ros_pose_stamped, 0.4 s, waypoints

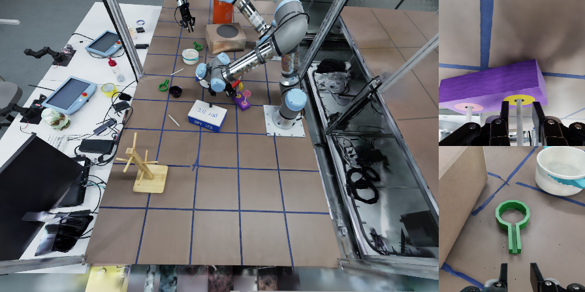R 690 -470 77, -35 62 -70, 87 49 -1, 27. L 331 198 62, -71 -14 -69, 19 -98 1, 28. Camera 467 1124 1014, -4 -47 -88, -100 -2 5
right_pose: {position: {x: 0.6901, y: -0.4702, z: 0.0773}, orientation: {x: -0.468, y: -0.795, z: -0.193, w: 0.333}}
right_gripper: {position: 0.0267}
left_pose: {position: {x: 0.3309, y: 0.1980, z: 0.0619}, orientation: {x: 0.916, y: 0.086, z: -0.389, w: 0.040}}
left_gripper: {position: 0.0283}

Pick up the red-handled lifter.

right_pose: {position: {x: 0.6671, y: -0.3436, z: 0.0860}, orientation: {x: -0.325, y: -0.889, z: -0.149, w: 0.285}}
right_gripper: {position: 0.0262}
left_pose: {position: {x: 0.3410, y: 0.2005, z: 0.0777}, orientation: {x: 0.917, y: 0.086, z: -0.388, w: 0.039}}
left_gripper: {position: 0.0285}
